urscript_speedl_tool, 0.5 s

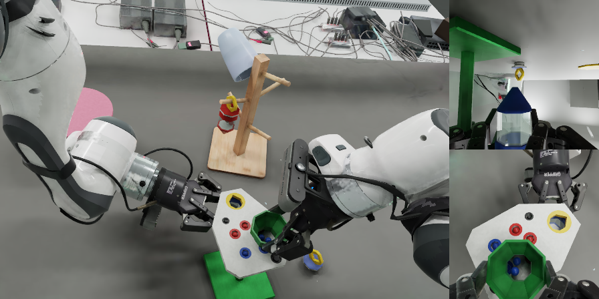R 170 584 319, -42 91 8, 21 0 98, 68. L 108 672 399, 95 24 -20, 20 3 98, 40. Camera 787, 11 75 65, 99 -14 0

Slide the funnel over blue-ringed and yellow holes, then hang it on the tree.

speedl(in_tool([0.002, 0.000, 0.001, 0.00, 0.00, 0.00]), a=5) # right
rq_move(171) # right
speedl(in_tool([0.000, 0.000, 0.000, 0.00, 0.00, 0.00]), a=5) # left
rq_move(252) # left
